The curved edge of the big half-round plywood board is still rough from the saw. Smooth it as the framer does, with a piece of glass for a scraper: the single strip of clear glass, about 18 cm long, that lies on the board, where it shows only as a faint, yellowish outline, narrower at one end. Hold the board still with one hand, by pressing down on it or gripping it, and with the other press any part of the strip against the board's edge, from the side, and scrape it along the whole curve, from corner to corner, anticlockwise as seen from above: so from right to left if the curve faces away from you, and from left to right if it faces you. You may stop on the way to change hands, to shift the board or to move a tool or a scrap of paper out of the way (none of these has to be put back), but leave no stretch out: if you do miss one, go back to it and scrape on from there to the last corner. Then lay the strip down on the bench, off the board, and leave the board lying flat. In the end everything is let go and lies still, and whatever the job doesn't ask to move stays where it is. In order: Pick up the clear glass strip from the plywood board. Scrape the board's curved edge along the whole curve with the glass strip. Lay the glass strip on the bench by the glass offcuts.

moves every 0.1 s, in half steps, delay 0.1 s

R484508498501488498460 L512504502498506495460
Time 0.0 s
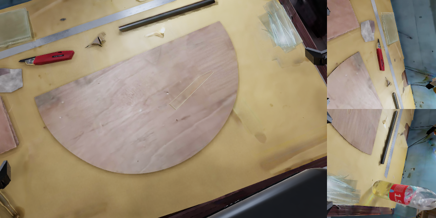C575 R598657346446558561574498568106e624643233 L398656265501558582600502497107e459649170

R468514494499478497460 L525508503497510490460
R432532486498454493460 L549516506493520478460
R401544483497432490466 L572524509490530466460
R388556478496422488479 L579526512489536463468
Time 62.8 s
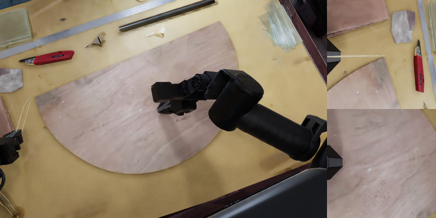C575 R499703305445583489478498598000e597651264 L396688282496584554600499510002e425631179

R514520492 L493498497
R514520492 L494500498
R514520492 L494500498
R514520492 L496500499
R514520492 L496500499
R514520492 L496500499
R514520492 L496500499
R514520492 L496500499
R514520492 L496500499
R514520492
R514520492
R514520492 L500504500500500500504
R514520492 L500508500
R514520492 L504516501
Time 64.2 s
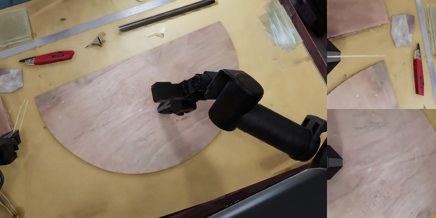C575 R499703305445583489478498598000e597651264 L395688282494584554599500510002e425631179

R514520492 L507522503
R514520492 L512522502
R514520492 L509518504
R514520492 L511512504
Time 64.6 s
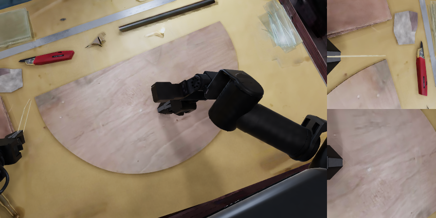C575 R499703305445583489478498598000e597651264 L396692282494584554599500510002e426633179

R514520492 L513508505
R514520492 L515504506
R514520492 L517502507
R514520492 L515500506
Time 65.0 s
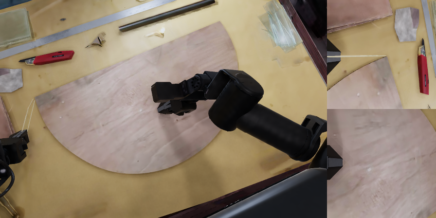C575 R499703305445583489478498598000e597651264 L398693283494584554599501511002e428634179

R514520492 L511500504
R514520492 L509500504
R514520492 L509500504
R514520492 L507500503
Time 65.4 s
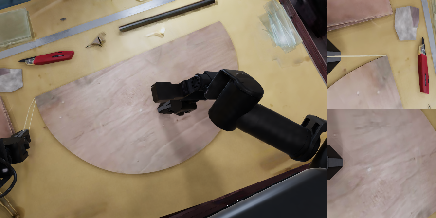C575 R499703305445583489478498598000e597651264 L399693283493584553599501511002e428635179

R514520492 L507500503
R514520492 L507500503
R514520492 L507500503
R514520492 L507500503
R514520492 L507500503
R514520492 L507500503
R514520492 L506500502
R514520492 L506500502
R514520492 L506500502
R514520492 L506500502
R514520492 L506500502
R514520492 L504500501
R514520492 L504500501
R514520492 L504500501
R514520492 L504500501
R514520492 L504500501
R514520492 L504500501
R514520492 L511500494
R514520492 L518502486501498498500
R514520492 L526502472499494497500
R514520492 L530504460499494497500
R514520492 L537506450498492499500
